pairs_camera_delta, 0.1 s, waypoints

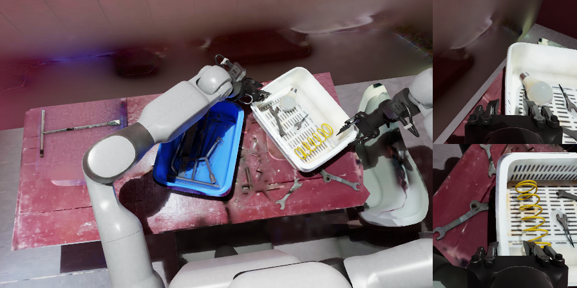R 432 -16 937, -34 42 84, -56 -81 18, 45. L 176 -194 985, 65 -12 75, 57 72 -38, 46. Camera 972, 0 -28 -96

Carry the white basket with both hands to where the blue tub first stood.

R: position x=-5 y=+9 z=+18 rotation rx=-0.4 ry=-0.3 rz=+0.1 grip=+1 | L: position x=+6 y=+4 z=+19 rotation rx=-0.2 ry=-0.1 rz=+0.2 grip=-1
